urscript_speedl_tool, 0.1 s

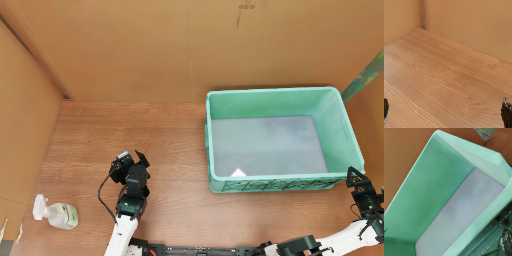R 564 874 230, 3 33 94, 58 76 -29, 95. L -283 910 319, -49 35 80, 85 0 52, 95. Camera 1178, -2 90 44, 100 2 0

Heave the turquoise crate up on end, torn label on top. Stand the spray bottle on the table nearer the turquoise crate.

speedl(in_tool([-0.036, 0.019, -0.023, 0.15, 0.13, 0.32]), a=5) # right
rq_move(1) # right
speedl(in_tool([-0.009, -0.125, 0.035, 0.25, 0.14, -0.11]), a=5) # left
rq_move(0) # left
